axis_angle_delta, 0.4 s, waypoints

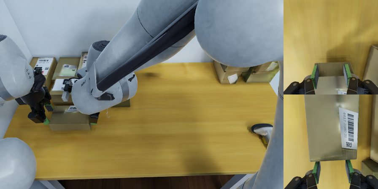R 353 162 56, 0 25 -97, 100 2 0, 56. L 349 336 67, -2 -8 -100, 100 2 -2, 56. Camera -104 -6 716, 65 -3 -76, -3 -100 1

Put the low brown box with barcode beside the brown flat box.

right position: 0.2 3.1 -1.7; rotation: 0.77 -0.56 -0.31 2.4; gripper: 5.5
left position: 0.2 -1.3 -3.5; rotation: -0.59 0.36 -0.73 2.6; gripper: 5.6
